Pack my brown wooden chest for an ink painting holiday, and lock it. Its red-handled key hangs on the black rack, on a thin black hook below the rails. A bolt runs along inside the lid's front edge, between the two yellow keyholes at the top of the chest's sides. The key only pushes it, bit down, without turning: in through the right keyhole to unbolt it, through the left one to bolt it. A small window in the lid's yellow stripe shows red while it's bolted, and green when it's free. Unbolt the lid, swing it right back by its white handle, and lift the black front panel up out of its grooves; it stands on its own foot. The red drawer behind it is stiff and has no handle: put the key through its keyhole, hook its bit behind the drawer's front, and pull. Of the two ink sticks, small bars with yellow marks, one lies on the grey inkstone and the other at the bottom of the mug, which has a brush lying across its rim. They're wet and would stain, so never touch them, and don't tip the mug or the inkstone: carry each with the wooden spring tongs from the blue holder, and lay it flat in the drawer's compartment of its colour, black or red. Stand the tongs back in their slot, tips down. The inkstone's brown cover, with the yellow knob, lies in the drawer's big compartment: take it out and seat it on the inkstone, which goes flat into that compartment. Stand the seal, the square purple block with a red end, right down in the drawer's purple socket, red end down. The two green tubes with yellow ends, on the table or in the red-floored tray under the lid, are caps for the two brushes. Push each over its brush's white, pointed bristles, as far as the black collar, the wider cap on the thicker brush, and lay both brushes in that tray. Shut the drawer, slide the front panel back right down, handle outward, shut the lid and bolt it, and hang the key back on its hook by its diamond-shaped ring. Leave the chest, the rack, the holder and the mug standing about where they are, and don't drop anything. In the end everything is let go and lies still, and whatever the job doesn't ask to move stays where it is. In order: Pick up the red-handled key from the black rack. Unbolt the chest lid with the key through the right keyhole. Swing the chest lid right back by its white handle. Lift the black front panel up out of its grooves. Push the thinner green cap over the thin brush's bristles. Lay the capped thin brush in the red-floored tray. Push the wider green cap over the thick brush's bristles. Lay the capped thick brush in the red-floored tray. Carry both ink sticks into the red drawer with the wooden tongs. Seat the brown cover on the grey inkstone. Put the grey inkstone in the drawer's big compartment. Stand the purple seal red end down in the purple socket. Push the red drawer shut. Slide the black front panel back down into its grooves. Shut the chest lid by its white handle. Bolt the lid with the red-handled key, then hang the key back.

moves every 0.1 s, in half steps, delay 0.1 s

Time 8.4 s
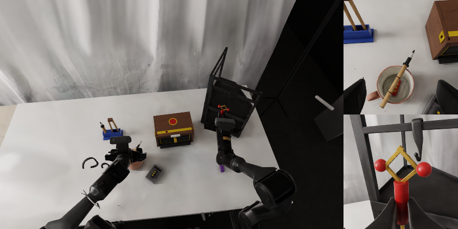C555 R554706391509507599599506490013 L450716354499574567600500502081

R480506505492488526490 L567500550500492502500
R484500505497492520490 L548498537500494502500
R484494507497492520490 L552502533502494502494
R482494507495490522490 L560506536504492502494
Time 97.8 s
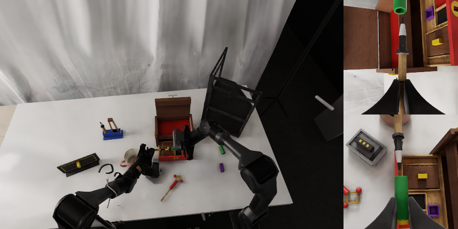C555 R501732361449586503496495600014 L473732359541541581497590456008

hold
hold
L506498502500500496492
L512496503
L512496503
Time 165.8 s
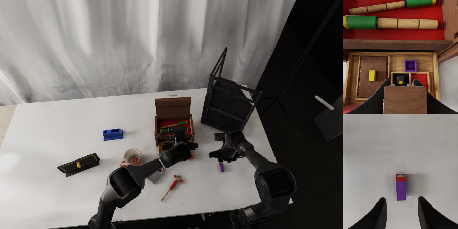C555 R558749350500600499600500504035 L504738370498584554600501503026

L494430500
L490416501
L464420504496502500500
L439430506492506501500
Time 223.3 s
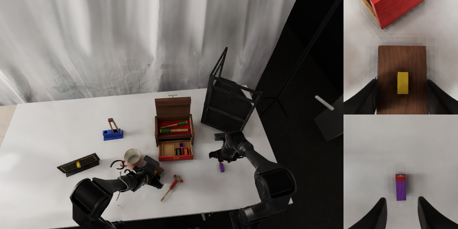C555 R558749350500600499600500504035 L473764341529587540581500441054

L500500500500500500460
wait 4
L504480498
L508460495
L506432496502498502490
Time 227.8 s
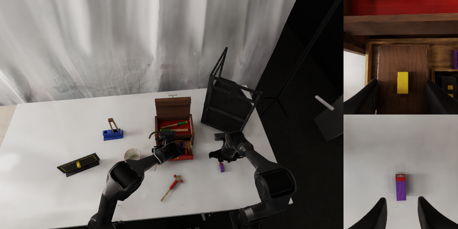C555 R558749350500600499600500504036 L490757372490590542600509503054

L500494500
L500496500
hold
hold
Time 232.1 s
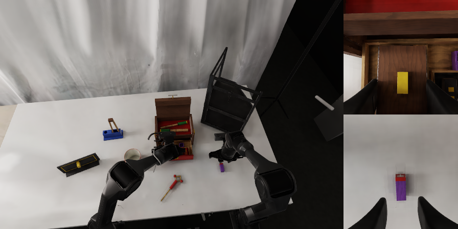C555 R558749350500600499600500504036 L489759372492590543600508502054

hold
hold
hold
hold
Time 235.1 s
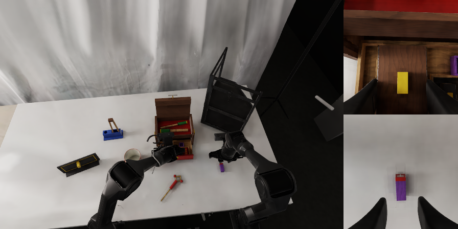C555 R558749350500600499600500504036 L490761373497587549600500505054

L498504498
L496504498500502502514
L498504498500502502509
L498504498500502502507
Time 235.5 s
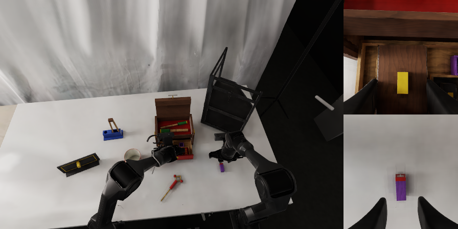C555 R558749350500600499600500504036 L490762373497588548600501505063

hold
hold
hold
R500532500 L498470500
R498560502 L498444500
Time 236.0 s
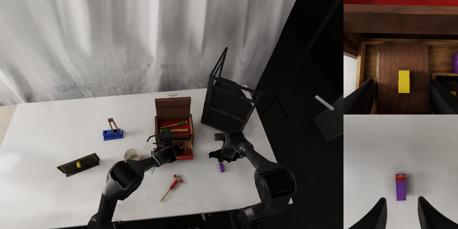C555 R558750350500600499600500504036 L490762373497587548600501504063

R498562502 L498440500
R496568502 L490420503506502496500
R496570502 L482408505508504495500
R496568500 L478412505510506495500
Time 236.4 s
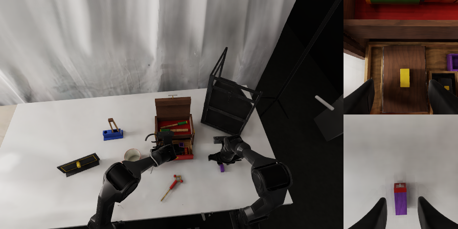C555 R559760350501600499600499504036 L489752373499587550600500502063

R496546500 L462418500512508495491
R496522500 L452422495514510495491
R496510500 L444418494516514493495
R496508496 L464432500516512493500
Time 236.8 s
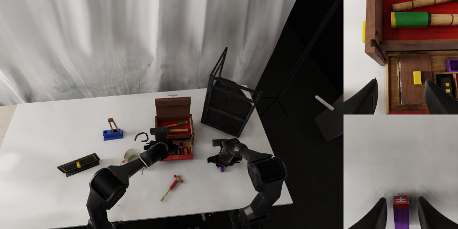C555 R558765351501600500600499504036 L481741372502584554600499497054

R496508496 L464432506520516495495
R496508496 L457430507526518496495
R498506496 L453428511528520496500
R500504498 L449422513534524496500
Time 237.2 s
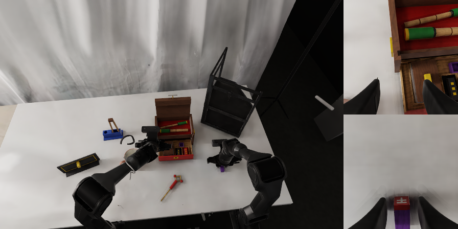C555 R558766350501600499600499505036 L474733372509578562599497489050

L449420513538526498500
L465438510530520500500
L468438504534522502500
L464434500538526502500
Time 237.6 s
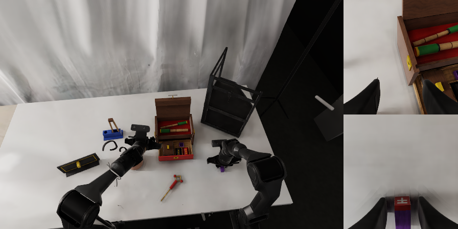C555 R558766350501600499600499505036 L467724373517567572597500477050

L460430491542530505494
L463428486544532507494
L472434474544534509500
L476438466543534511500
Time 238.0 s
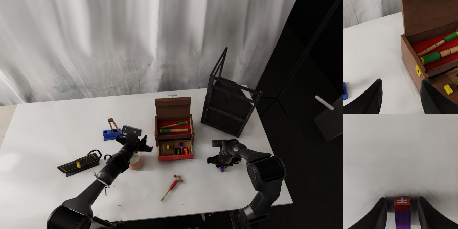C555 R558766350501600499600499505036 L459716371528552581592509462045

L483444457543534513500
L487448449543532513500
L494456437541534515495
L500460432541534517495
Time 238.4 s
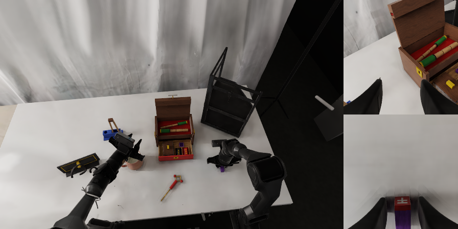C555 R558766350501600499600499505036 L456710363539537584583525450043

L507468424541534517500
L513474419541534519500
L520484415537534516500
L523488421533530516500
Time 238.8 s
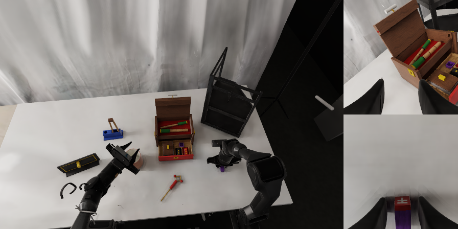C555 R558766350501600499600499505036 L457708350552526582569543442040

L522490433527526512500
L520492445523520510495
L517494457518516507495
L516496465516514505500
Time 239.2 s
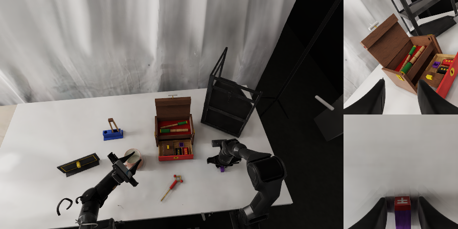C555 R558766350501600499600499505036 L460709340561520577559553439036

L512496471512510505500
L510494477512508503500
L509492481510506503500
L507492482510506503500
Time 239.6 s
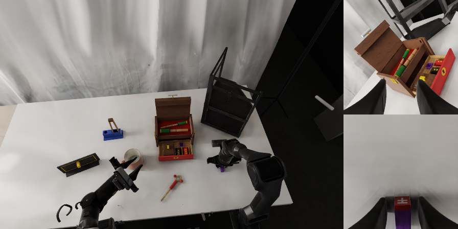C555 R558766350501600499600499505036 L462710336564519574555557439036

L507494482510506503500
L507494482510506503500
L507492486508506501500
L505490492506504500500
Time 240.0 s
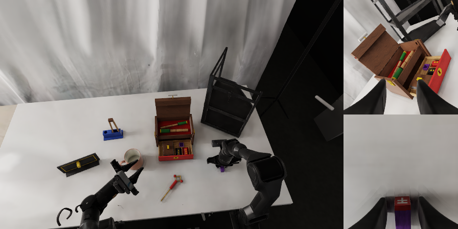C555 R558766350501600499600499504036 L463710333566517573552560439036

L502488496506502500500
L500490500
L500488500
L500488500
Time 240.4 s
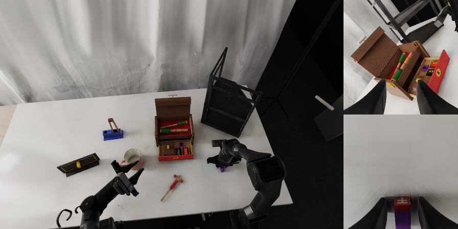C555 R558766350501600499600499504036 L463710332567517572551561439036

L500490500
L500492502
L500494502
L500494502
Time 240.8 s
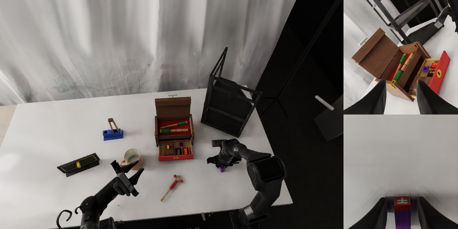C555 R558766350501600499600499504036 L463709332567516573551561440036

L500496502
L498496502
hold
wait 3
R498500500500498502464
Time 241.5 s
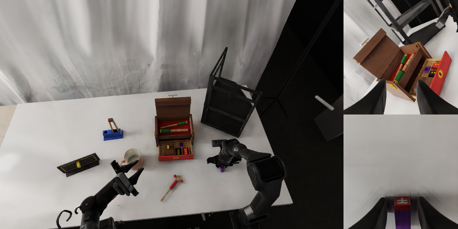C555 R558766350501600499600499504036 L463709332567516573551562440036

R500500500500498502464
R500500500500500500478
R500500500500500500485
R500500500500500500485
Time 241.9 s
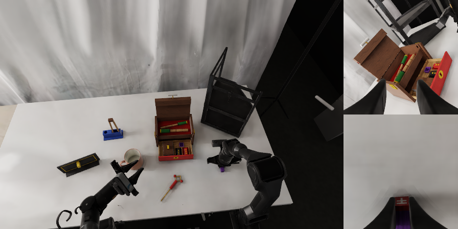C555 R558766350500600499600500504015 L463709332567516573551561440036

R498500500500498500485
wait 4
R500476500
R502452502
R478430505501510508490
R453418507503518516490
R424414505502526526490
R404412502500530534490
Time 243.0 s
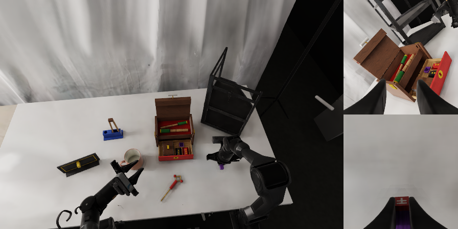C555 R553756351494600500600506497015 L463709332567516573551561440036

R394406495498532538490
R388402491493530542490
R387398485491526544490
R383396478489522545490
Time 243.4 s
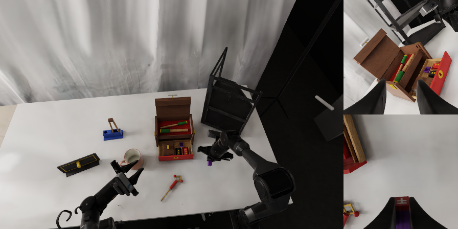C555 R536742351473596500594526479015 L463709332567516573551561440036

R393410479489518539490
R403426484488512535490
R413436486488510531490
R439452490492506524490
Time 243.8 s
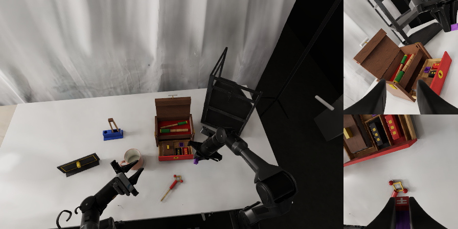C555 R520731348455589498585542470015 L463709332567516573551561440036

R436462492490506523490
R426464495488504523490
R412460496486506527490
R432468498491504521490
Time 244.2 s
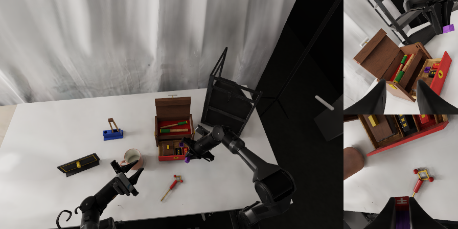C555 R509726348444583495579550464015 L463709332567516573551561440036

R432470500488506523490
R424470501488506523490
R410468504486508527490
R430472503491506521490
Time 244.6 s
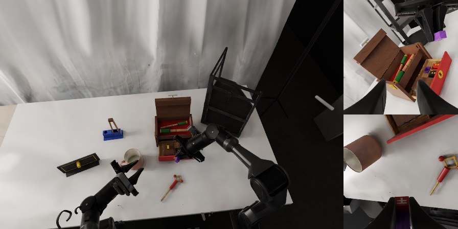C555 R498724347435576490571556458015 L463709332567516573551561440036

R430472501489506521490
R424470499486508523490
R418468501484508525490
R434470500489506521490
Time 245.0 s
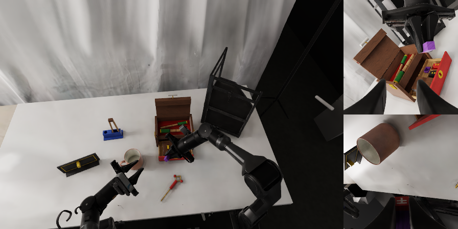C555 R486721347427567488563559450015 L463709332567516573551561440036

R444472500489506517490
R450474499491506515490
R454476499491506513490
R460478499491504513490
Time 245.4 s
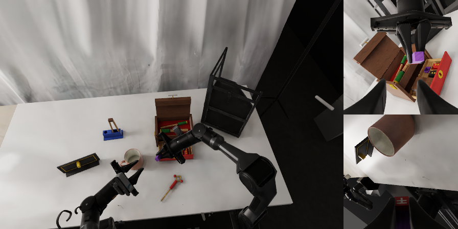C555 R479720346422561486557561445015 L463709332567516573551561440036

R466478500493504512490
R470478500495502510490
R474480500495502510490
R474480500495502508490
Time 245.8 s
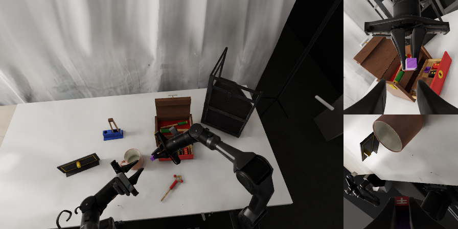C555 R474719346420557485554561442015 L463709332567516573551561440036

R476480500495502508490
R478480501497502508490
R484482499499502508490
R488484499500502506490
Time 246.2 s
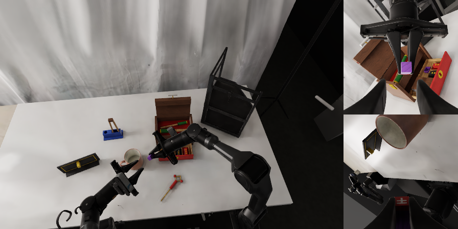C555 R472718346418555485552560439015 L463709332567516573551561440036

R492486499
R494488500
R494488500
R494488500
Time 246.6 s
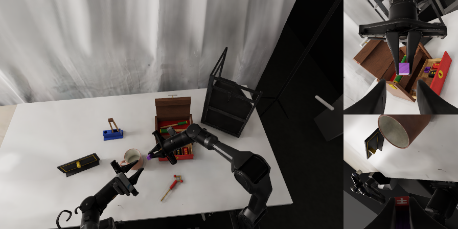C555 R471718346418555485551561439015 L463709332567516573551561440036

R496490500
R496490500
R498494500
R498496500
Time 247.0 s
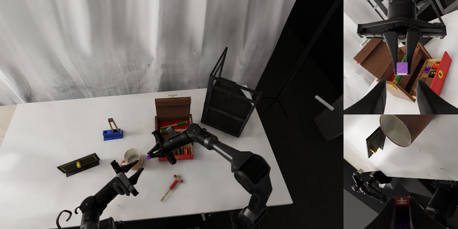C555 R471717346417554485550561439015 L463709332567516573551561440036

hold
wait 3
L511500511
L523502522502500500500
L528504534
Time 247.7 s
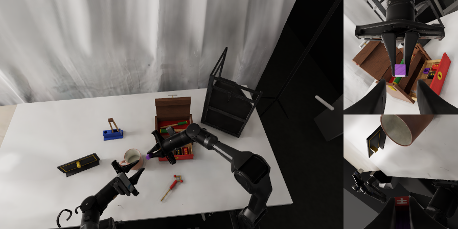C555 R471716346417554485550561439015 L465708332569515571550561439036

L521508541
L516510537500494502500
L512510531
L512510525
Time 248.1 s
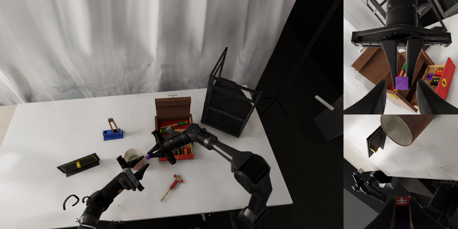C555 R471716346417554485550561439015 L469708337568513572551562441036

L511510523
L511512521
L511512519
L511512519
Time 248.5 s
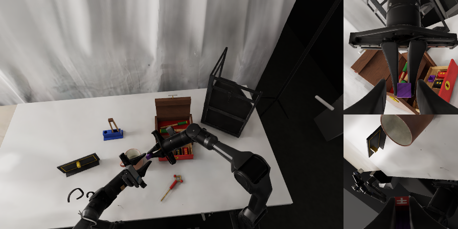C555 R471716346417554485550561439015 L471708340568513573551562441036

L509512517
L505510512
L501510508
L500510506
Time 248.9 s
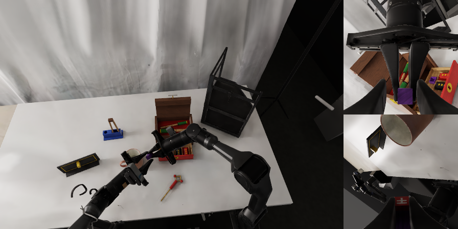C555 R471716346417554485550561439015 L472708342567513573552563441036

L500510504
L500510504
L500512504
L500508504
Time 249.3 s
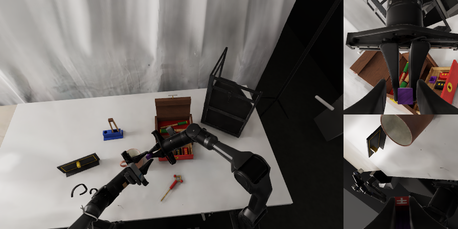C555 R471716346417554485550561439015 L472709342567514573551562441036

L500506502
hold
hold
L500500500500500500463
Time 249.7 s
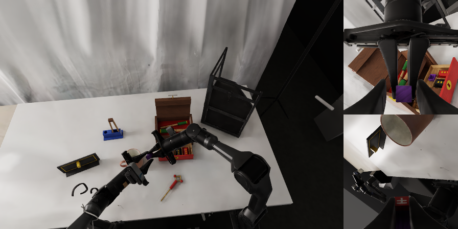C555 R471716346417554485550561439015 L472710342567515573551562441036

L500500500500500500463
L500500500498500500479
L500500500498500500485
L500502500498500500485
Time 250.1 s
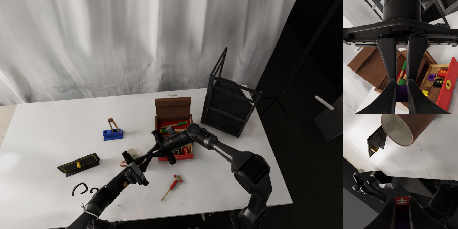C555 R471716347417554486550561439015 L472710343567516573551562440015

L500502500498500500485
hold
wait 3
R500500500500498500521
R500500500500498500521
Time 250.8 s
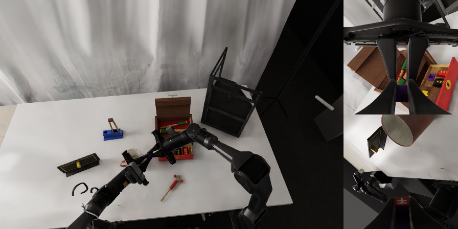C555 R471716347417554486550562439019 L472710343567516573551562440015

R500500500500500500516
hold
hold
hold
